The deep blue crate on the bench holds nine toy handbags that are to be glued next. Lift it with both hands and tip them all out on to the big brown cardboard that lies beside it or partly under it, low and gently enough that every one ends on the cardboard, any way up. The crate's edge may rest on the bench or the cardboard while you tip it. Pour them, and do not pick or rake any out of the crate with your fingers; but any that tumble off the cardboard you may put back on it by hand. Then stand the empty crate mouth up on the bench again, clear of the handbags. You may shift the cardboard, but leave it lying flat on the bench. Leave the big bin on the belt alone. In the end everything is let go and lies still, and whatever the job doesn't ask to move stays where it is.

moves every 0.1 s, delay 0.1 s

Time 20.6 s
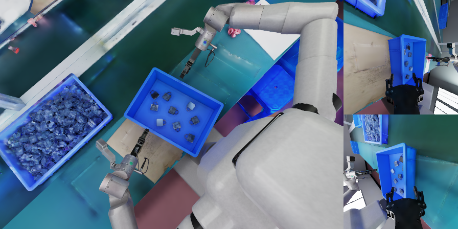C580 R512688330455570444535571561070e608611340 L467690257525569568535429561070e476648138

R499498500
R498498499
hold
hold
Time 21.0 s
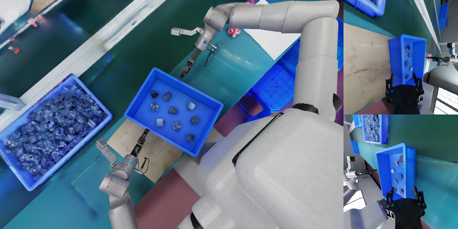C580 R512688330455570444535571561070e607610340 L467690257525569568535429561070e476648138

hold
hold
hold
hold
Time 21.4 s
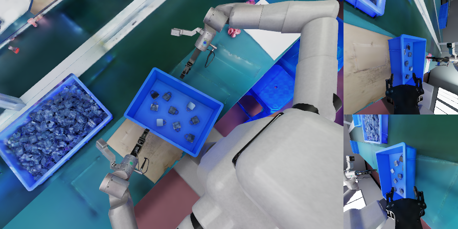C580 R512688330456570444535571561070e607610341 L467690257525569568535429561070e476649139

hold
R498508498499501500493 L504505506500500500493
R497516495499501500493 L508510512500500500493
R496521491499500500489 L509513515501500499489
R494521488499500500492 L508514516501500499492
R494519488500500499489 L506512515500499499488
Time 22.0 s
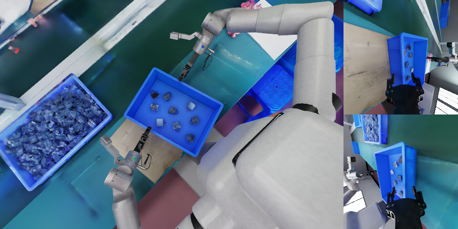C580 R509693328454569444534572560060e605611341 L469695261525570567535429561060e476652141

R495517489500500499492e488500502 L505510513500499499492
R495512490499499499488e488499502 L504508510501500500489
R496508493500499499492 L503506508501500500492
R496504498500500500460 L502503504500500499460
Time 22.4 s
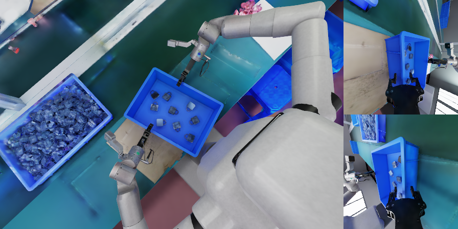C580 R507699324455569443534572560047e601612341 L471699265525569568535428561047e476657145

R500503499500500500460 L501501502500500499460
R501502500500500500468 L500500500500500500469
R501501500500500500487 L501499501500500500485
R501501500500500500487 L501499501500500500485
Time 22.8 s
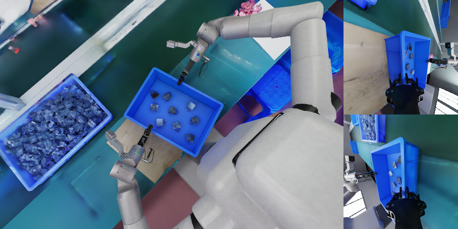C580 R506699323455569443534572560015e600613341 L471700266525569567535429561016e476657146

R501500500500500500487 L501499501501500499485
R498491501 L498490502
R495483503 L495481504
R485469508 L485467509
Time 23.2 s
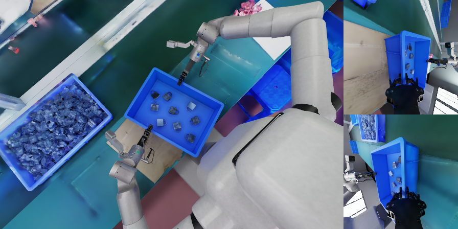C580 R507698323456569443535572560015e600612341 L471699266526569567534428561016e475657147

R478460512 L478459513
R483472509 L483472510
R493489504 L492488505
L499497502
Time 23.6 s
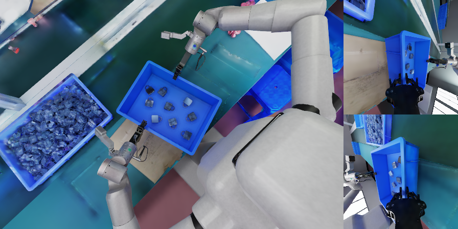C580 R501687326455569443534572560015e598608342 L466688269526569568534428561016e469654149

L499497502
L499497501
L499497501
L499497501
L500498501
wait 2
R493490502502500504490 L493488503502499505490
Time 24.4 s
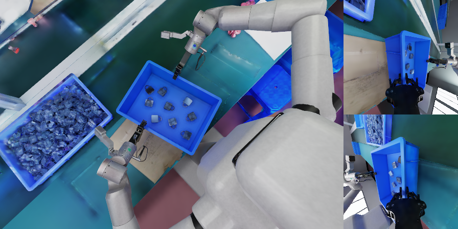C580 R501687326455569443534572560015e598608342 L466688269526569568534428560016e469653149

R487480505504500508490 L487478506505499509490
R480469506507500513490 L480467507508500513490
R477464506509501516490 L477462507509501515490
R475464505510501517490 L475462506509501516490
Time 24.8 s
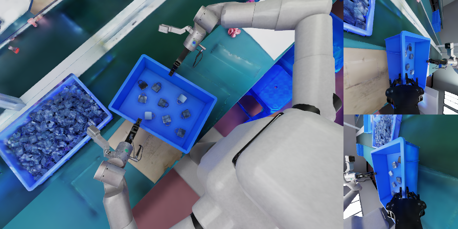C580 R495678328446566449525571566015e601607342 L459678271515567573544429555016e468653149

R475466504509501517490 L474464505510502517490
R475470501509501516490 L474468503509502516490
R476473499509501515490 L475473501509501514490
R478477498508501513490 L477478500508501513490
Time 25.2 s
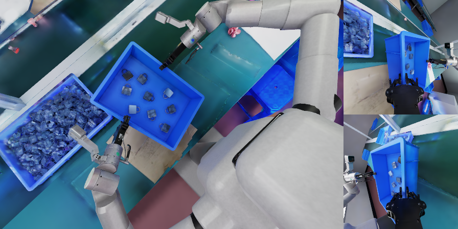C580 R484665330430558458510566575015e604605341 L448664273502558581562435545015e468652149

R479480497507501512490 L478481499507501511490e503500497
R479482495507501512490 L479483498507501511490e503497494
R480484494507501513490 L479485496507502511490
R481487492507501512490 L480488494507502511490
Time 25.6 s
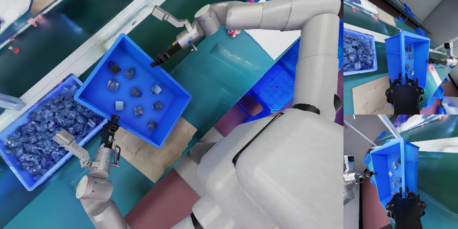C580 R475657329419548466500558582015e604606341 L438655273494547588574443536015e470653148

R481488491507501512490 L480489494507501511490e507497491
R482489490508501512490 L481491493507500511490e506491486
R483490489508501512490 L482493491506501511490
R484493487507500512490 L484495489506501510490
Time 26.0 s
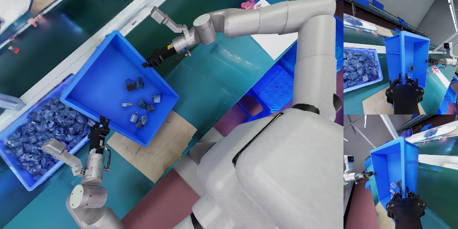C580 R468652326411537473493547588015e603608341 L430649270488535593584454528015e473654145

R485493487507500512490e494515500 L485495488507500511490
R487495484508501513490e495517500 L487497486508500512490
R489497482509501515490 L488499484509500513490
R493500480509500515490 L493503482509500513490
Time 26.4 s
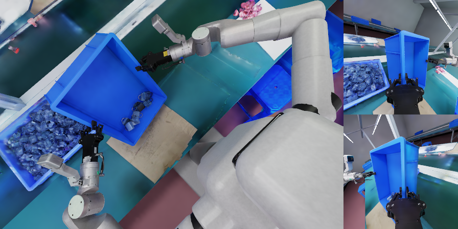C580 R462649321405522478486533593015e601613341 L424646265484521597592468522015e479654141

R496503478509500515490 L496505480509500513490
R502505477509500515490 L502508479509499514490
R506506477509499515490 L506509478510499514490
R511507476509499515490 L512509477510499513490
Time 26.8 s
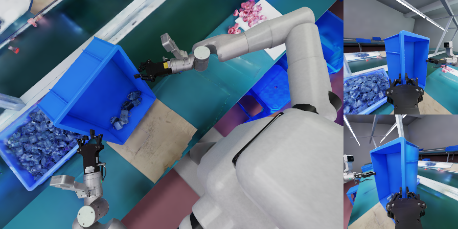C580 R461649313402503480481514597015e599619341 L423646257482502598597487518015e491657137

R515507476509499515490 L516509477509499513490
R521508476509499514490 L522509477509499513490
R524508476509499514490e508524493 L526510477510499513490
R516507485505499508490e507518494 L517508486506499507490
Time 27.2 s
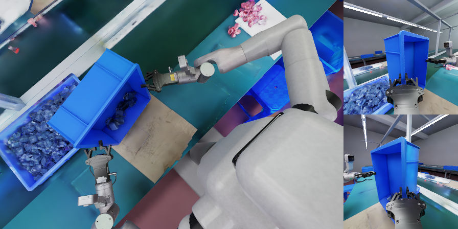C580 R468651304404484478479494598015e599625339 L431648248484483597598506518015e505660137

R518510487503500507490 L518510489505499506490
R524508483507500512490 L525509485507500511490
R521510485505499509490 L521512487505500508490
R521512486505499509490 L521514487505499507490e523507509
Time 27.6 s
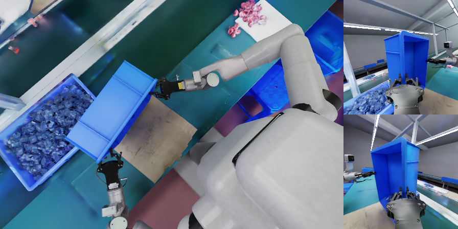C580 R476654298407473476480483596015e602632337 L440651241487472595597518519015e516662138

R524512483507500512490 L525514485508499510490e525508512
R519512486504500508490 L519515488506499507490
R519513486504500509490 L519516488506500508490
R523514483507500513490e509529482 L523516485508500511490
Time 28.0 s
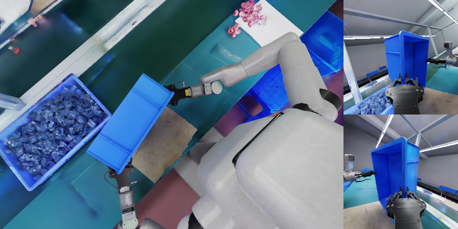C580 R485658292411463473483471594015e604639334 L449655235491462592593530521015e524664141

R517514488504500508490e509524485 L517516490505500507490
R511511493502500505490 L510513495503500504490e496497495
R509507494503500506490 L509509496504500505490e492496494
R508509493503500506490 L508511496504500504490
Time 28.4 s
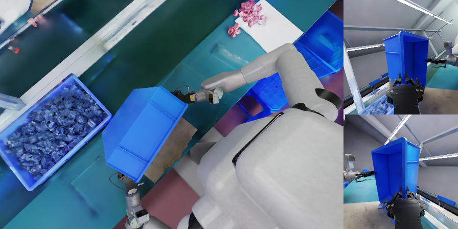C580 R491663288416455469487461591015e607647329 L456660231497454589589539524015e525665143

R508509493503500506490 L508512496504500504490
R508509494503500507490 L508511496504500505490
R507509494503500507490 L508510497504500505490
R505501496502500505490 L505503498503500504490e496502502
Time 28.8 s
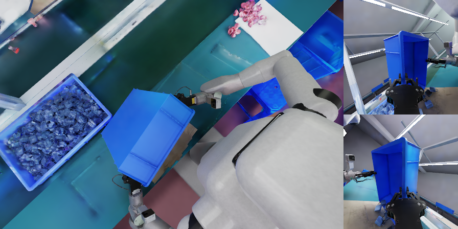C580 R495667286421449466491454589015e607652325 L459664228501448586585546527015e523666143

R503492497501500504490 L503495499503500503490
R503483497502499504490 L503486500503500503490
R503478498502499504490 L502480500503500502490
R502485497501499503490 L501487500
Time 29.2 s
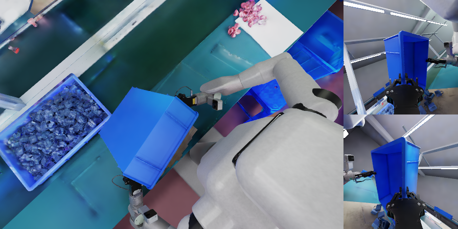C580 R496663285423446465494452587015e607653324 L461661228504445583582549529015e523666144

R501494498 L501496500e498496495
R501498498 Le497496495
R501498498
R501499498
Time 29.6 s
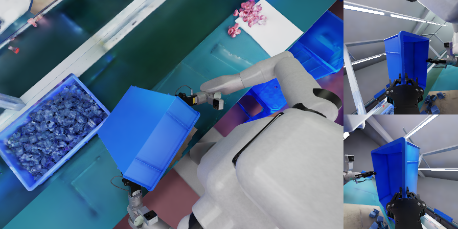C580 R496661285424445464495451587015e608652325 L461659227504444583582550529015e523666143

R501499498
hold
hold
hold
